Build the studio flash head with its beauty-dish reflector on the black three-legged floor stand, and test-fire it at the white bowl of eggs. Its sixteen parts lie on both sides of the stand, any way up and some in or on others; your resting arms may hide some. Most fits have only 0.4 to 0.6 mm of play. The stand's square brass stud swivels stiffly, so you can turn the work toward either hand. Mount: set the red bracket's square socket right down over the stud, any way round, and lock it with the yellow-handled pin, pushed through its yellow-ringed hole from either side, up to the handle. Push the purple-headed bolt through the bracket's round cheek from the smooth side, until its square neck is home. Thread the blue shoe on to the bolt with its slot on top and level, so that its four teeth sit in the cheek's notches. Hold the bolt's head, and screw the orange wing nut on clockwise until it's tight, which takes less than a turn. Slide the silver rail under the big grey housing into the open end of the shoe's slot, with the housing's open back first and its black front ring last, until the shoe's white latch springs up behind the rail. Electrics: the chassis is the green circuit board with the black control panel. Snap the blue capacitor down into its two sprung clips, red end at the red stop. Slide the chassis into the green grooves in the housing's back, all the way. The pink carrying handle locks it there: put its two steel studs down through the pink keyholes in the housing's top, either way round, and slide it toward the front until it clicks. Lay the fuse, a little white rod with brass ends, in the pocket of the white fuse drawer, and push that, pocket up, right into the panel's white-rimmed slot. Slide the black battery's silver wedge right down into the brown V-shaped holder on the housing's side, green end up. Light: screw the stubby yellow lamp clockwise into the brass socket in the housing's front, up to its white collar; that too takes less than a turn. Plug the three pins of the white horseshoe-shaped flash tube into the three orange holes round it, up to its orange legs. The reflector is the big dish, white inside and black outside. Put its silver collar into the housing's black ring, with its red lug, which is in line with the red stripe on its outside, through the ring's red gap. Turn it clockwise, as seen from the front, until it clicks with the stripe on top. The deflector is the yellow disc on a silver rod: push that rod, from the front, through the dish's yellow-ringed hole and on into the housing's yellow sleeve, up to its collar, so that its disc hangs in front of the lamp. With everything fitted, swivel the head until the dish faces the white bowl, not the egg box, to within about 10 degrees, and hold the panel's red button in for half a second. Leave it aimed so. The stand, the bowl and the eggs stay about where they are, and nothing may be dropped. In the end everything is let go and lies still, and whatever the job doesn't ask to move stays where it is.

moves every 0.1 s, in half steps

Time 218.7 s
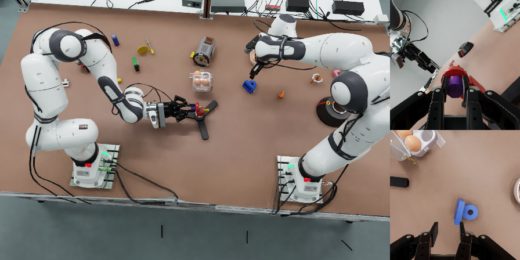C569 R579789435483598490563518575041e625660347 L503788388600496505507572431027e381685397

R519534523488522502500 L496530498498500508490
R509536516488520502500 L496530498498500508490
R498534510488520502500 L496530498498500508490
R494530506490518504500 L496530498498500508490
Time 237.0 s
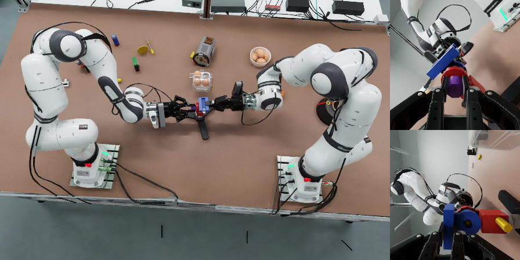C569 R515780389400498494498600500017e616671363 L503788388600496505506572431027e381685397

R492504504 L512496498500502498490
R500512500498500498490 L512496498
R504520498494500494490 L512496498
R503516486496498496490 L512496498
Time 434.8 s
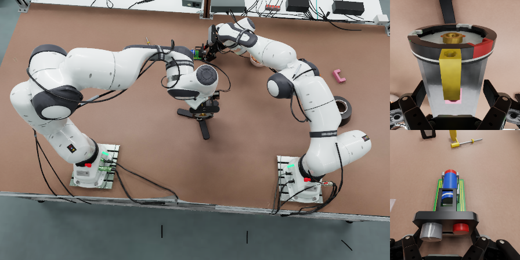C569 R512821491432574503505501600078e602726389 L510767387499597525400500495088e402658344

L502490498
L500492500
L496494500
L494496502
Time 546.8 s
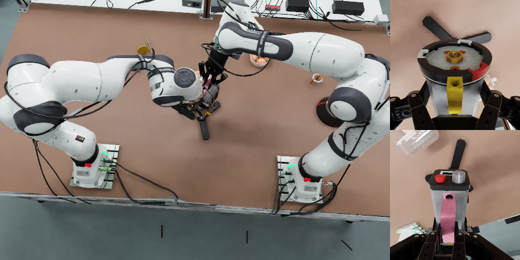C569 R514749393473587460583500444023e618659341 L507766382515596522418500557075e394654332

L475550481490500508490
L475550481490500508490
L475550481490500508490
R500500498494500504490 L475550481490500508490
R500498498486500509490 L475550481490500508490
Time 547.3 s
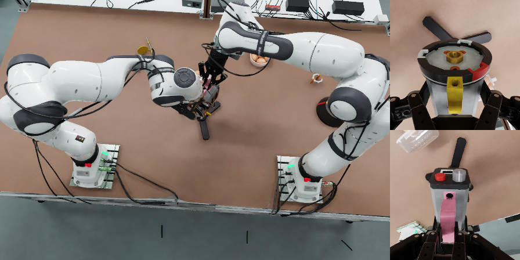C569 R514748393472586458583500444023e618659341 L507766382515596522418500557075e394654332

R502500502483500513490 L475550481490500508490
R504502508481500515490 L475550481490500508490
R504506510484500511490 L475550481490500508490
R502508508488500506490 L475550481490500508490
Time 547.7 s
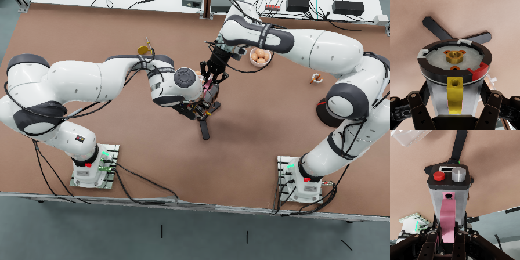C569 R515748393466580450583501444023e618660344 L507766382515596522418500557075e394654332

R500510504494500502490 L475550481490500508490
R498512500 L475550481490500508490
R498510498 L475550481490500508490
R498508498 L475550481490500508490
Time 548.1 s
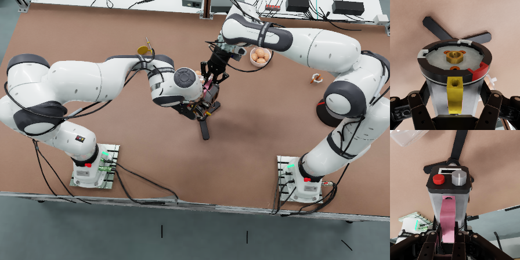C569 R515750394466579449583500444023e617661345 L507766382515596522418500557075e394654332

R502508506 L475550481490500508490
R507508514 L475550481490500508490
R509508516 L475550481490500508490
R511510518502502500490 L475550481490500508490
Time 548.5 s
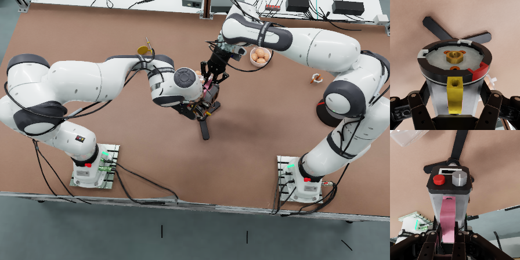C569 R515750394465578448583500445023e617661346 L507766382515596522418500557075e394654332

R509514514508502496490 L475550481490500508490
R506518508512502492490 L475550481490500508490
R504520504516502489490 L475550481490500508490
R500524500519502487490 L475550481490500508490
R500526496523502483490 L475550481490500508490
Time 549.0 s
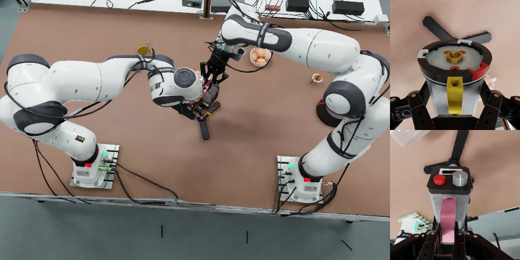C569 R514751394467580450584500446023e617661345 L507766382515596522418500557075e394654332

R498524496525502483490 L475550481490500508490
R500520496523504485490 L475550481490500508490
R500514498520506489490 L475550481490500508490
R502514498518506491490 L475550481490502510490
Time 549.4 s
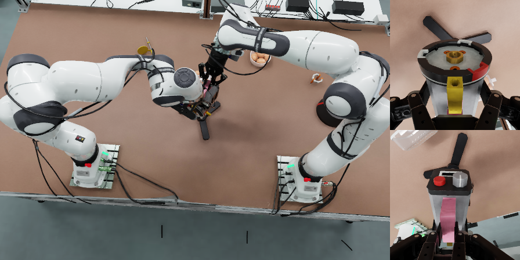C569 R514752393471584454584499446023e616661344 L507766382515596522417500556075e394654332

R502514498516504493490 L475550481490502510490
R504514498514504493490 L475550481490502510490
R504512498514504493490 L475550481490502510490
R504512498514504493490 L475550481490502510490
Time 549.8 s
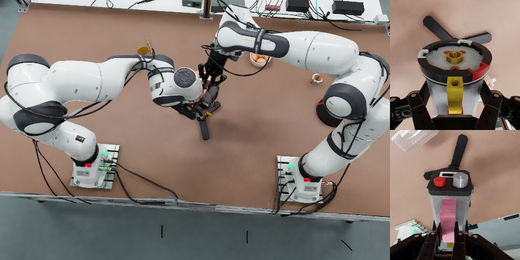C569 R514753393472585455584500446023e616660344 L507766382515596522417500556075e394654332

R504508498512504494490 L475550481490502510490
R506506498508506496490 L475550481490502510490
R508506500504504498490 L475550481490502510490
R508506500 L475550481490502510490
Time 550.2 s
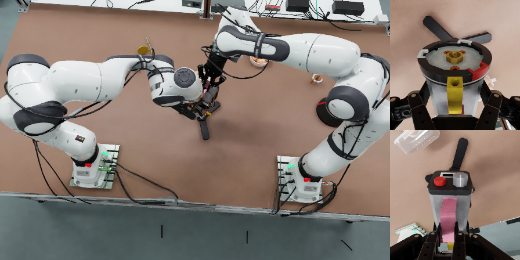C569 R513753393472587459583501445023e617660342 L507766382515596522417500556075e394654332

R502508490500498498490 L475550481490502510490
R493510482496494498490 L475550481490502510490
R489508472496494498490 L475550481490502510490
R485506467494494498490 L475550481490502510490
